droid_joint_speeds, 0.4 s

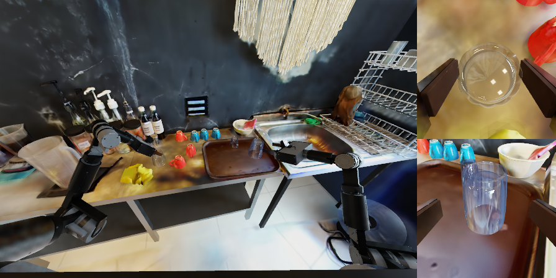R joints 126 -71 -87 -100 51 78 -23, 680 -325 111, 74 53 -43, 58 -82 -1, 74. L joints -126 -86 120 -112 -27 103 -5, 683 276 82, 44 -38 -82, -64 -77 1, 55. Torso joints 489. Base. Head 0 38. Camera 129 0 595, 79 0 -61, -1 -100 0

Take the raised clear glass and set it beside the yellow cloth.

[0.01, -0.02, -0.02, 0.04, -0.03, -0.03, -0.01, 0.00, -0.01, 0.00, -0.01, 0.00, 0.00, 0.01, 0.00, 0.00, 0.000, 0.000, 0.000, -0.002, 0.00, 0.00]
